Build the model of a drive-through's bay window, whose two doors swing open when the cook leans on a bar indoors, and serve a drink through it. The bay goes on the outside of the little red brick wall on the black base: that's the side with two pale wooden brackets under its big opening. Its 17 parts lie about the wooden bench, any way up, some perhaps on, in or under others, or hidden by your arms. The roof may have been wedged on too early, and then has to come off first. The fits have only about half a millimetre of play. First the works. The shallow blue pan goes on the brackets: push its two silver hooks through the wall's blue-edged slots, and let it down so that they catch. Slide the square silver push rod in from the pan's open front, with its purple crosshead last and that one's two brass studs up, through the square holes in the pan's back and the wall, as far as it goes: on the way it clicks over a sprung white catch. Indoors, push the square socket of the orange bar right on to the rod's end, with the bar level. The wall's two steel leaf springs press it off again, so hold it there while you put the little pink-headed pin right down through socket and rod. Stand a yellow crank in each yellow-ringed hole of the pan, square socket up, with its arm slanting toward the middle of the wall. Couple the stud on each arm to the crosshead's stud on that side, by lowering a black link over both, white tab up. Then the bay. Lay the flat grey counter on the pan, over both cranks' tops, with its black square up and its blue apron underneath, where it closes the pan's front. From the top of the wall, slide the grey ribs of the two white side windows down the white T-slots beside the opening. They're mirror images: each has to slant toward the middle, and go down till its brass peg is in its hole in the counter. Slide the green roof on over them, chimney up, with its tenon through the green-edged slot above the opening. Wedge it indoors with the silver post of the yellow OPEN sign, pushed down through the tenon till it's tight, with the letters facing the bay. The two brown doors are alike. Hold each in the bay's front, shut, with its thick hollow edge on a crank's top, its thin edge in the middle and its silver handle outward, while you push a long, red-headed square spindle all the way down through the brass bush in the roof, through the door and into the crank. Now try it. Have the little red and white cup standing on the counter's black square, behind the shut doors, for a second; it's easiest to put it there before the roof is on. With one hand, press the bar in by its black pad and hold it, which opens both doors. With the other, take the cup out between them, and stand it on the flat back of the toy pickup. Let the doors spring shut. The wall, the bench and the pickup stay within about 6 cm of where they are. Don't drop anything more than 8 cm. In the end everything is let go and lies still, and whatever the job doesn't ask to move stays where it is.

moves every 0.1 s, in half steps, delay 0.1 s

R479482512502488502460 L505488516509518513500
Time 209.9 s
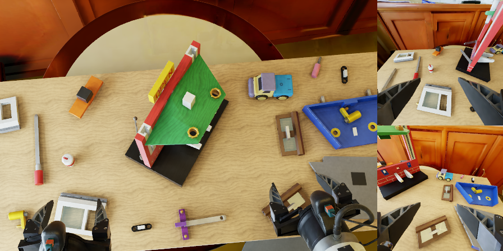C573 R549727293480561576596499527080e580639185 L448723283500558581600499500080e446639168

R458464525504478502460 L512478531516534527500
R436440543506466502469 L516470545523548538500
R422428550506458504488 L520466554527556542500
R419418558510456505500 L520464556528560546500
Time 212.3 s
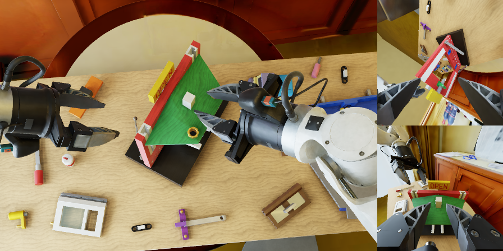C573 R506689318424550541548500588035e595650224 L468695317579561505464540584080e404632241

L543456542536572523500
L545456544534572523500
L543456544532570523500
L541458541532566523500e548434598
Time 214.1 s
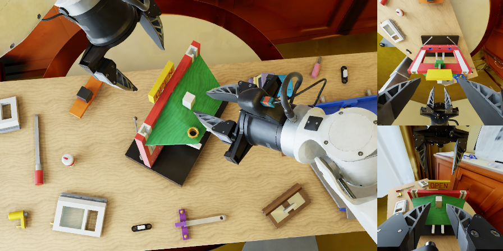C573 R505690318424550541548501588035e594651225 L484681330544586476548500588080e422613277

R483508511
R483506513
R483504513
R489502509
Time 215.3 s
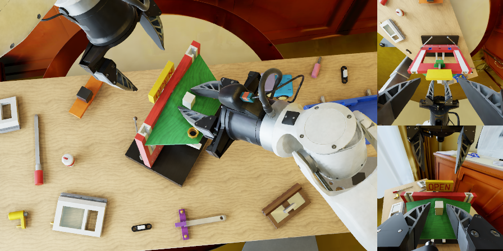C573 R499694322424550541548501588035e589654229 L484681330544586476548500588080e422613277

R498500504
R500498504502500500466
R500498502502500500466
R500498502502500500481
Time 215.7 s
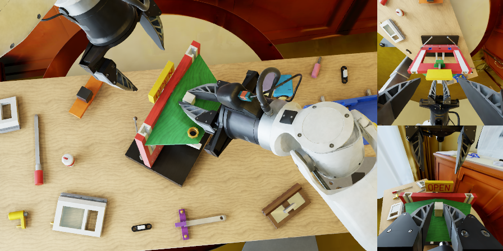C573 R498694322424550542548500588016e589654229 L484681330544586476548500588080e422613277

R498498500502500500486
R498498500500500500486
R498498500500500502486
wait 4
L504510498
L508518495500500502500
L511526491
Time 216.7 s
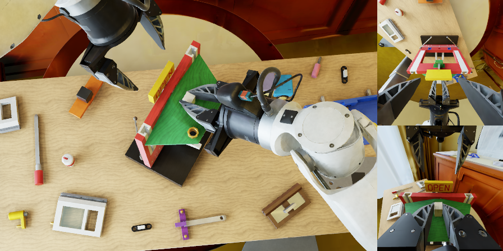C573 R498694322424550542548500588016e589654229 L484682330544587477548499588080e422612277

L513526489e507484511
L509518493e505474512
L498512496
L502512498
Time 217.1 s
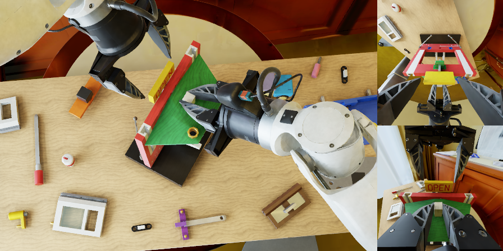C573 R498694322424550542548500588016e589654229 L486686329544587476548500588080e423610278

L504510496
L504512496e507482511
L504512496e509478513
L500510498
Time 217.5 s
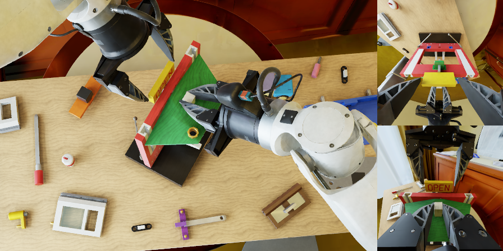C573 R498694322424550542548500588016e589654229 L487688328544587476548500588080e423609279

L504510498
L506510496
L502510496
L500506496e508492507
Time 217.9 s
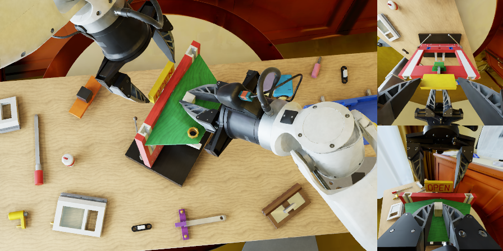C573 R498694322424549542548500588016e589654229 L488689328544587476548500588080e424608280

L500504498e508490507
L500500500500502502460
L502500500500502500460
L500500500500502500460
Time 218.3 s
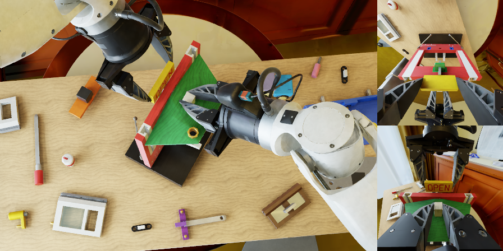C573 R498694322424549542548500588016e589654229 L488690328543587476548500588068e424607280

L502500500500500500460
L502500500500500500460
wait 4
L500494500
L500488500
L500478500
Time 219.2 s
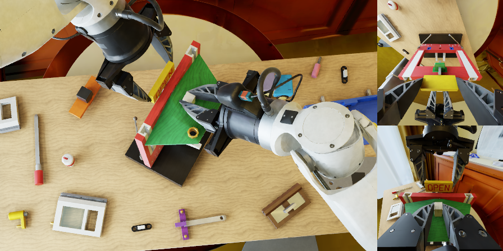C573 R498694322424549542548500588016e589654229 L488689328543587476548500588068e424606280

L502472500
L500474500
L500474500
L500472500e498474504
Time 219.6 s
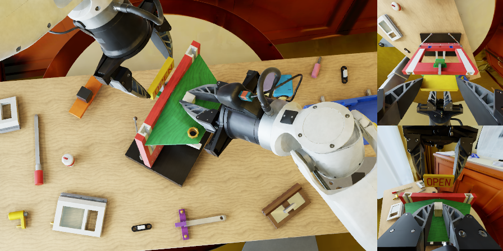C573 R498694322424549542548500588016e589654229 L488684328543587476548500588068e423604280

L500472502e500470506
L498474502
L496476502
L492476501
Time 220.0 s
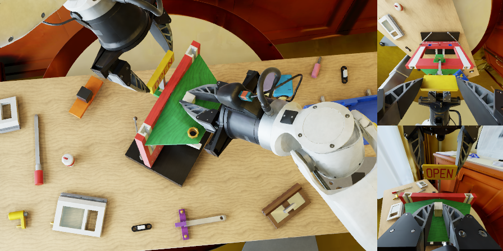C573 R498694322424549542548500588016e589654229 L488679328543587476549500587068e422600280

L492476503
L494476506
L494478504e502478504
L496488502e502480504
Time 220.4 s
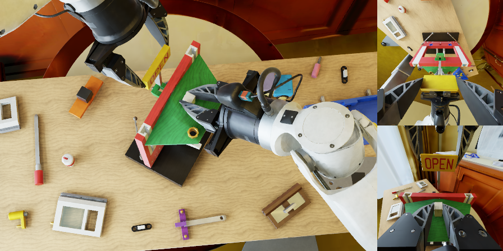C573 R498694322424549542548500588016e589654229 L487674328544586476548500588068e421597280

L496498502
hold
hold
hold
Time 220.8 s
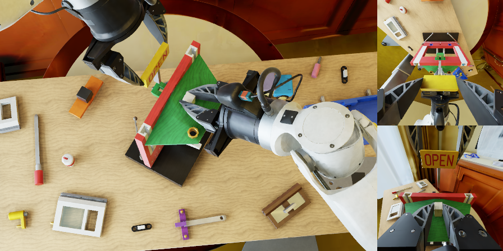C573 R498694322424549542548500588016e589654229 L486674328543587476548500588068e421595280

hold
R502500498
R506500496
R513500493
R517500491
R517500489
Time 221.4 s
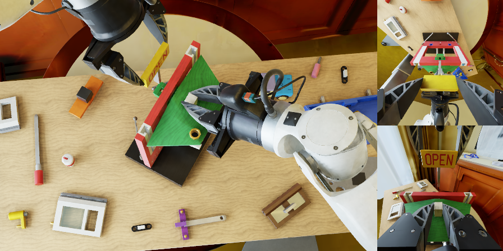C573 R500694321423549542548501588016e590654227 L486674328543587476548500588068e421595281

R517500489
R517500489
R517500491
R517500491
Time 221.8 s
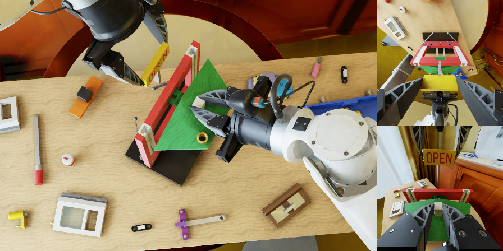C573 R503694319423549542548501587016e592652225 L486674328543587476548500588068e421595281

R517500489
R513500493
R510500495
R510500495
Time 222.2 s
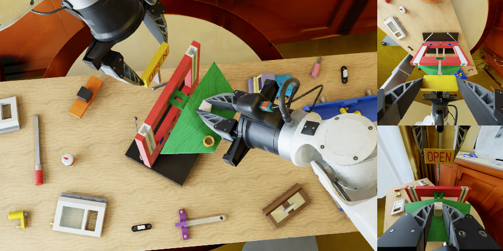C573 R505694318423549542548501588016e594651224 L486674328543587476548500588068e421595281

R512500495
R510500497
R510500497
R510500497
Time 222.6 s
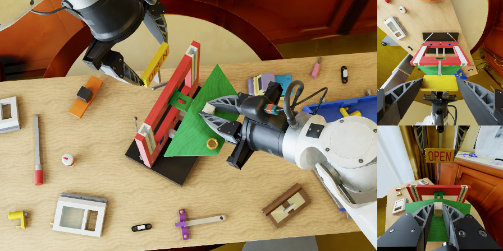C573 R507694317423549542548501588016e595650223 L486674328543587476548500588068e421595281

R510500497
R506500498
R504500500
R504498502
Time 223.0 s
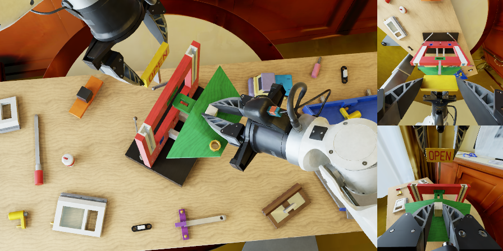C573 R508694316423549542548501588016e595650222 L486674328543587476548500588068e421595280

R504498500
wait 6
R515532491498506496490 L491498491488480495490
R528564478496514494490 L481498482479458490490
R541598463493520491490 L468502473471440488490
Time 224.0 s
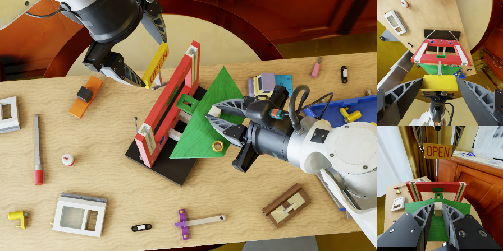C573 R511699315427551545552499585016e595649219 L485674327550583477535506594068e416596277

R546614453491522491490 L469500465467430485490
R548622448489524491490 L465500463465426483490
R546624445489524493490 L465498461463426481490
R536610455491520493490 L465502459461424481490
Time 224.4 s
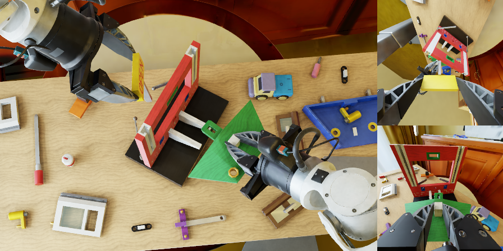C573 R521722307439557554566499575016e592649211 L478673321570571490483529594068e401600262

R527596464492516495490 L467502457461424483490
R512562481496508498490 L484512443453428484490
R503544490 L502520430447432484490
R498516504 L515538417439436483490
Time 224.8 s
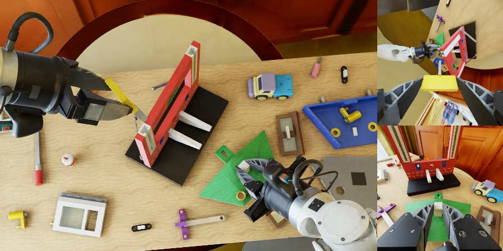C573 R525737302444561556571500571016e588650208 L475674312578562510444560558068e391603243

R498506504 L519548413435436483490
L510576427431440483490
L499600442429442478490
L485620459427442478490
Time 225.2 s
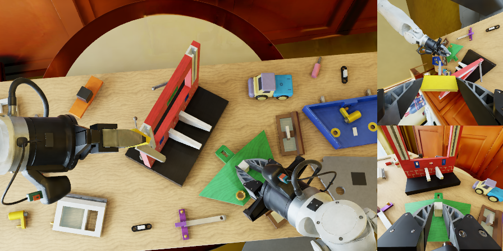C573 R525737303444561556571500571016e587651209 L477687300580557518443582493068e389607234

L483626461427442478490
L481626466427444480490e520562502
L481624466425446478490e526568500
L480612474424446476490
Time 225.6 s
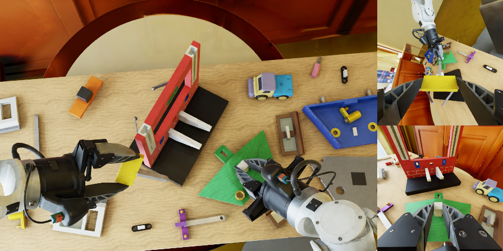C573 R525737303444561556571500571016e587651209 L474712294581554523474568432068e393617235

L480608474424448476490
L479604480426450474490
L480604478426452474490
L481594482443462481490
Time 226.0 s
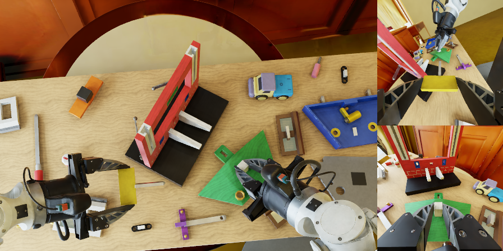C573 R525737303444561556571500571016e587651209 L471730291583551525512527404068e399628238

L485582485459472487490
L491560489476486494490
L494542494492496499490
L498518500e517520491
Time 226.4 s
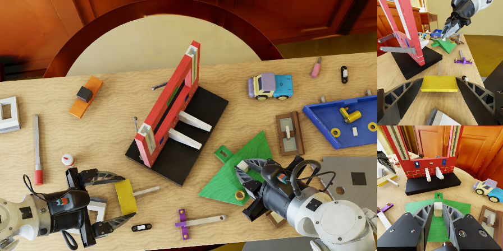C573 R525737303444561556571500571016e587651209 L469744289583550525529500404068e408639240

L498508498e505510488
hold
hold
hold
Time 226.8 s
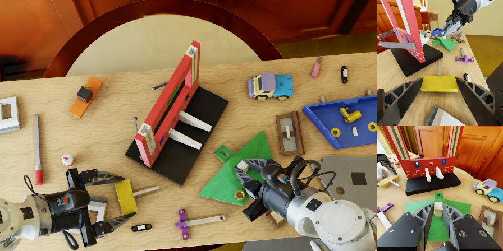C573 R525737303444561556571500571016e587651209 L469745289583550526530500405068e410640240

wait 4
R500502500
R500504500
R500506500
R500508500
R500510500
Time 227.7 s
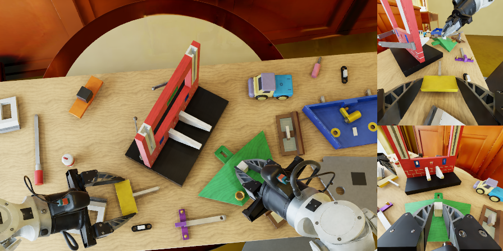C573 R525739303444561556571500571016e587651209 L469745289583550526530500405068e410640239

R500510500
R500508500
R502510498
R500500500
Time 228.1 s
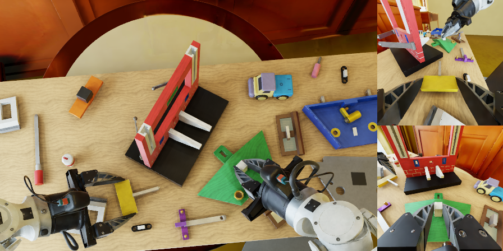C573 R525739303444560557571500571016e586652210 L469745289583550526530500405068e410640239

R500500500500500500490
hold
hold
hold
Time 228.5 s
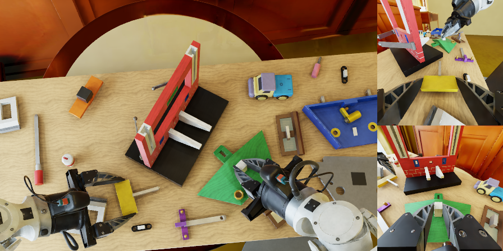C573 R525739303444560557571500571016e586652210 L469745289583550526530500405068e410641240

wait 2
L500504500
L500506500
L500508500502500500490
L500508500
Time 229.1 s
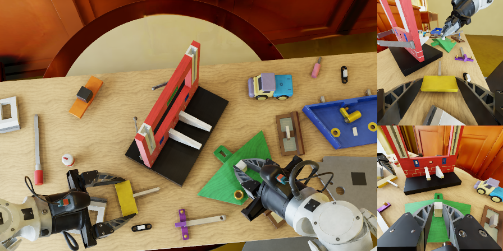C573 R525739303444560557571500571016e586652210 L469746289583550526529500404068e411641240

L498508500
L498508502
L500506502
L500500500
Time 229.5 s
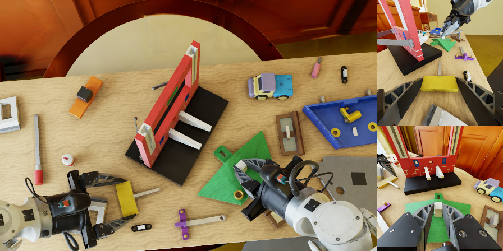C573 R525739303444560557571500571016e586652210 L469747289583549525529501404068e412642240

L500500500500500500490
L498498500
hold
hold
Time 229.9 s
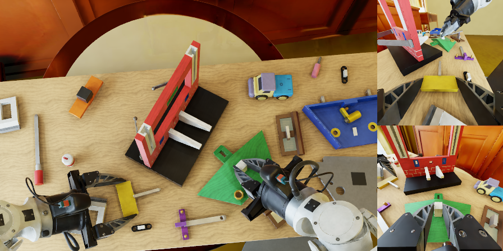C573 R525739303444560557571500571016e586652210 L469747289583549525529501404068e412642240

hold
R500500500500500500514 L500500500500500500514
R500500500500500500514 L500500500500500500512
R500500500500500500510 L500500500500500500510
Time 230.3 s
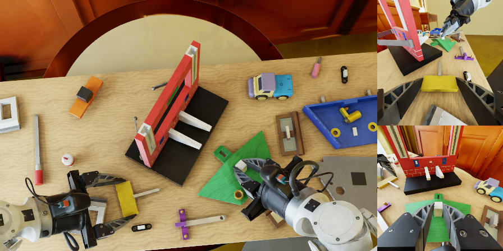C573 R525739303444560557571500571028e586652210 L469747288583549525529501404078e412642240

hold
hold
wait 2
R506494494 L492494499
R511488489 L484490497
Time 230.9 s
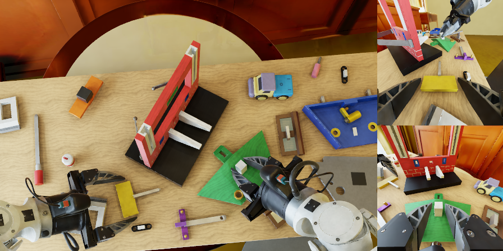C573 R525739303444560557571500571028e587651209 L469747288583549525529501404079e411642240

R523480484500496498500 L470482498
R534476481498494494500 L464476499
R562484501498478480500 L465464531500494502500
R579490520499462468500 L473456564500488502500
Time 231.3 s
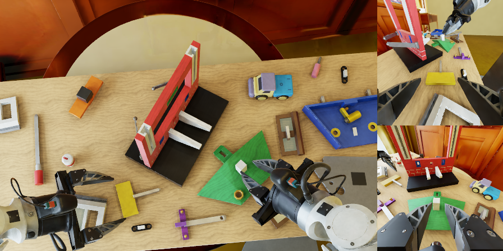C573 R531736299443564551565498576028e593647211 L462743289582550526530500405079e408638239

R604490556502450454500 L480446597500486500500
R609492571502442448500 L483444609500486502500e491484511
R616492583502440446500 L485442617502484502500e495486514
R618492586502440448500 L485440615502484502500
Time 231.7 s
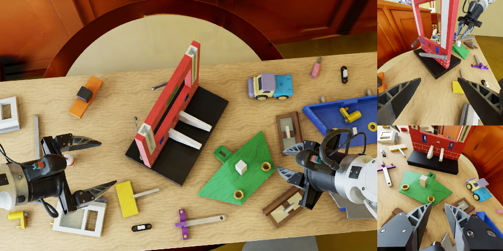C573 R551737308452583527526484595028e605642227 L458732310579551534540500408079e405634242

R617488590502440448500 L486446607500486502500
R615486589504442448500 L488446605502486500500
R603484588504446452500 L489458585502488502500
R596486582503450456500 L491466567500492502500
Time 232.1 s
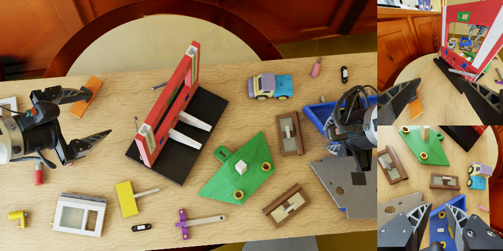C573 R575737321478597510476485596028e607637246 L455722329574553542549500413079e405631247

R575486570503460464500 L495480536
R556488555502470472500 L497492516
R524492532501484488500
R505494514
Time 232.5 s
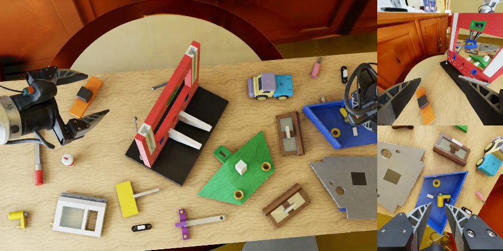C573 R587736331496600508452491588028e605636256 L455720334573553543550500414079e406631249

R498498504
hold
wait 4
R500510500
R500518502
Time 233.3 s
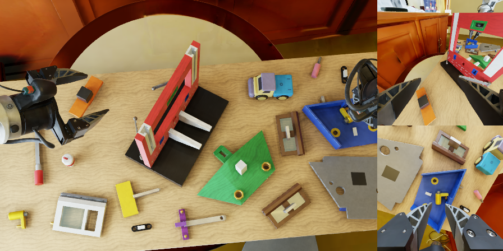C573 R587736331496600507452491587028e604636257 L455720334573553543550500414079e406631249

R500526502
R498530504500498500500
R498530504
R494524506
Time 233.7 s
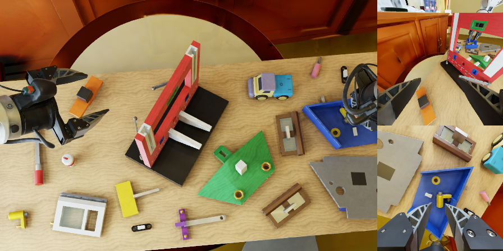C573 R587742331496600507452492587028e601638259 L455720334573553543550500414079e406631249

R496518504
R496514504
R498510504
R498508504
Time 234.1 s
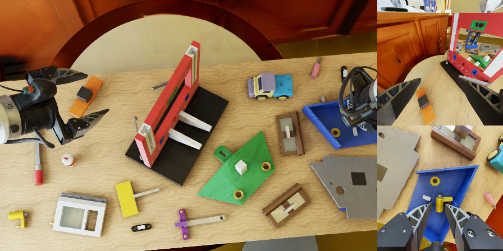C573 R587745331496600507452492587028e599640260 L455720334573553543550500414079e406631249

R498504502
hold
R500500502500500500472
R500500502500500500472
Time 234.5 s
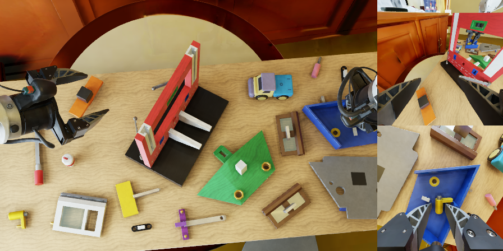C573 R587746332496600507452492587016e599640260 L455720334573553543550500414079e406631249

R500500502500500500486
R500500500500500500486
R500500500500500500486
R500492500
R500484500
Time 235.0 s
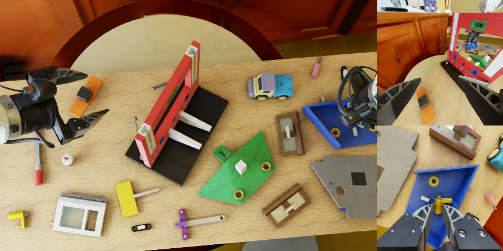C573 R586746332495600506452492587015e599640260 L455720334573553543550500414079e406631249

R502474500
R504470500
R506472500
R506476500
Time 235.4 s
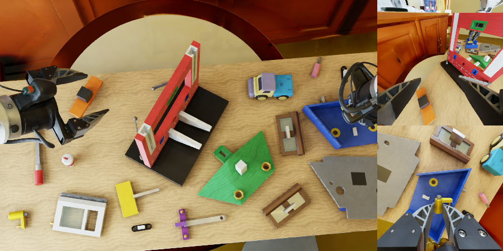C573 R586740332495600506452492587015e601638259 L455720334573553543550500414079e406631249

R504486498
R504494500
hold
hold
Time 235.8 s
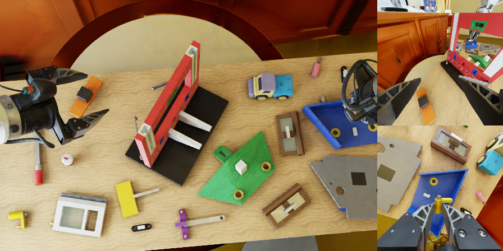C573 R586739332495600507452492587015e603637257 L455720334573553543550500414079e406631249

hold
R480492476
R456486452500504500490
R432488426
R423490412500504498490
R413496403
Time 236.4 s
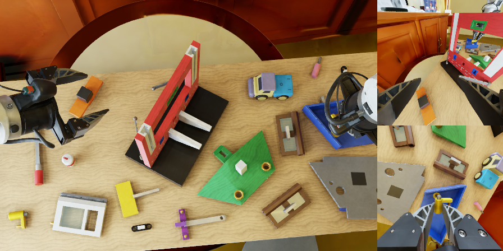C573 R574735320497600508456491589015e606637251 L455720334573553543550500414079e406631249

R410502401498502500490
R408506400496504500490
R402506400498504502490
R399508402
